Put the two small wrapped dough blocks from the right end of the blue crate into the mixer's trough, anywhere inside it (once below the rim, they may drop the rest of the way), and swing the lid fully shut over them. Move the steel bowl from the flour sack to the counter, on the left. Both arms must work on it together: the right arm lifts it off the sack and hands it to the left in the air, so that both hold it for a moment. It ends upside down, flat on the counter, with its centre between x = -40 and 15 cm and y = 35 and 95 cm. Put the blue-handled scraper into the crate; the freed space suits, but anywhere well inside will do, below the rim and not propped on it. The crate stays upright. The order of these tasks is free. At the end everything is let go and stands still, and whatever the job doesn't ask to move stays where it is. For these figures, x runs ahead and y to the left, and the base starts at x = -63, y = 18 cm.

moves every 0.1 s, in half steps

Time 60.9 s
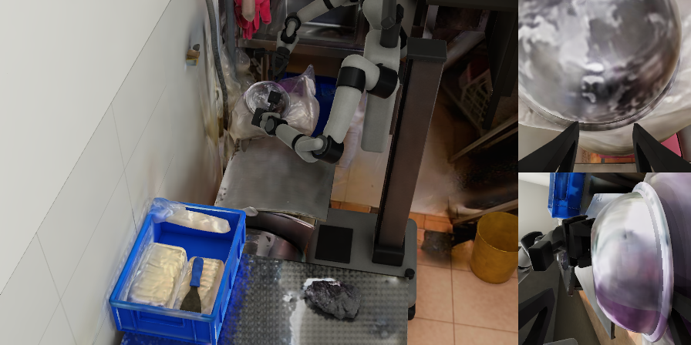C544 R511867764471539413487589544089e589789803 L506888732502557582595525480045e551829622

R505496493
R503496495
R502498498
hold
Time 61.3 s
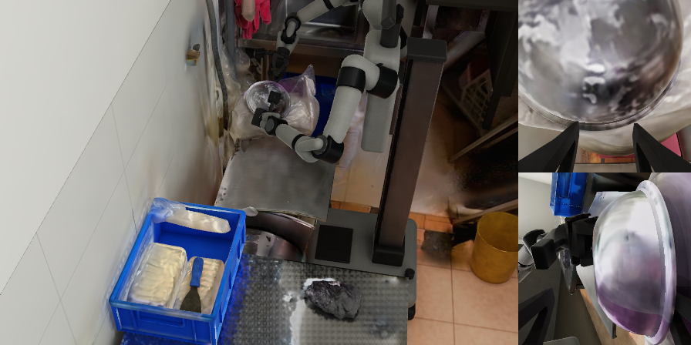C544 R512866763472538412486589543089e589789803 L506888732502557582595525480045e552829622

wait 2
R498498488496500501500 L500500498
R495496474494500501500 L499500496
R493492461492498501493 L499498496
R490494455490500502493 L499498494
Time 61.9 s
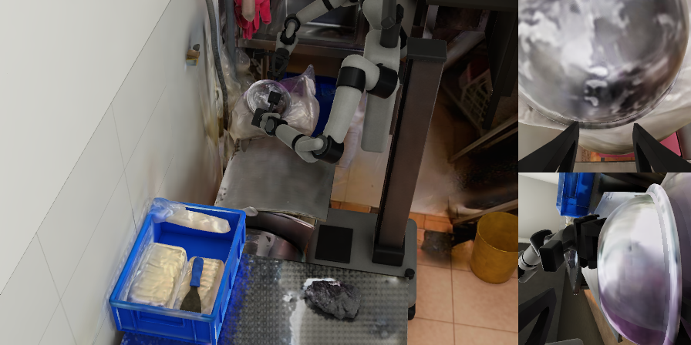C544 R511865760472535410485590540087e589789803 L506888731502557582595525480045e552829621

R491500459492500499486 L499498494
R494506467496500499490 L497496496
R495508470498500498484 L497496494
R494506469498500500489 L497496494
